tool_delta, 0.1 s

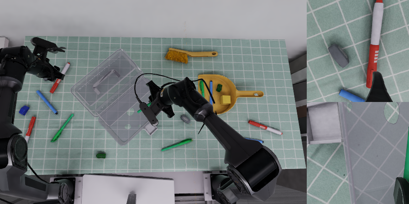R 44 755 163, -31 95 7, -57 -25 78, 9. L -334 749 269, 0 99 16, 93 6 -35, 41. Camera 868, 6 98 21, 100 -6 0

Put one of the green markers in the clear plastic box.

R508499505496500493491 L502491520498494503499
